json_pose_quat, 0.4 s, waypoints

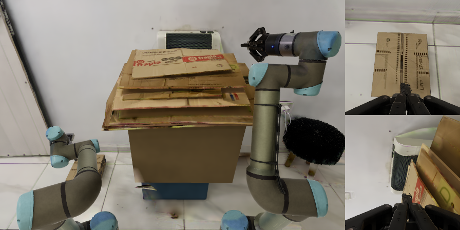R 328 -307 947, 80 54 -26, -21 -14 -97, 1. L 382 558 253, 37 0 -93, 0 -100 0, 1. Camera -564 1 1213, 83 -1 -56, -1 -100 1
{"right": {"position": [0.328, -0.307, 0.947], "rotation": [0.538, -0.699, 0.373, -0.288], "gripper": 0.001}, "left": {"position": [0.382, 0.558, 0.253], "rotation": [0.001, -0.982, -0.002, -0.188], "gripper": 0.001}}

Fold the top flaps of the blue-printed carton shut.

{"right": {"gripper": 0.067}, "left": {"gripper": 0.065}}
